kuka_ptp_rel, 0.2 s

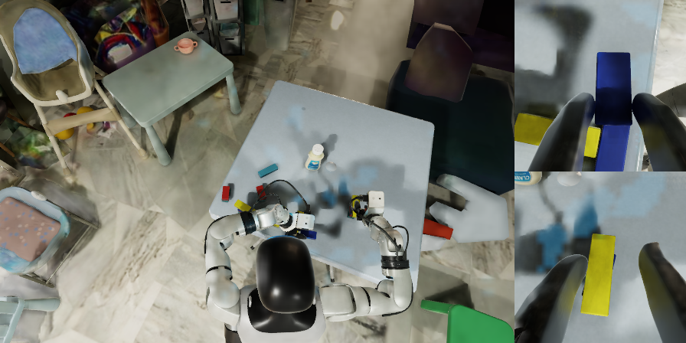R joints -10 -68 -23 -7 77 57 -12, 311 -325 107, 76 -7 -65, -8 -100 1, 47. L joints -87 23 -71 8 -44 38 -38, 232 -117 63, -17 -63 -76, -97 24 1, 26. Camera -37 54 1019, 47 -1 -88, -3 -100 0

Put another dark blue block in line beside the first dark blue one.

R: GRIP(47.1)
L: PTP_REL {A1 0.44, A2 -4.49, A3 -2.67, A4 4.62, A5 2.59, A6 -5.00, A7 -2.61}
L: GRIP(0.0)
